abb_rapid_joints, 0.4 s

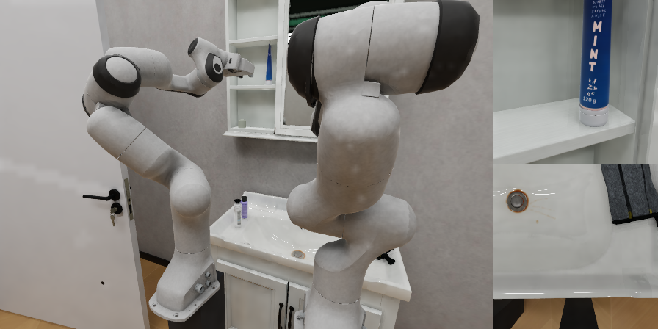R joints 0 -38 -1 -158 1 119 45, 326 -212 298, -2 1 -100, -1 -100 -1, 78. L joints -48 -45 42 -126 6 160 70, 517 271 686, 88 -37 -30, -39 -92 -2, 57. Camera -506 -207 567, 88 40 -26, 42 -91 0
T_ROB_R: MoveAbsJ [0.2,-38.1,-0.6,-158.3,0.6,118.7,45.2], vmax, fine, tool0;
T_ROB_R: g_MoveTo 78.0;
T_ROB_L: MoveAbsJ [-47.7,-45.5,41.8,-125.8,6.2,160.3,69.5], vmax, fine, tool0;
T_ROB_L: g_MoveTo 57.4;

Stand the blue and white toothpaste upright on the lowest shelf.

T_ROB_L: MoveAbsJ [-65.9,-52.2,51.5,-114.7,2.4,147.9,82.4], vmax, fine, tool0;
T_ROB_L: g_MoveTo 58.4;
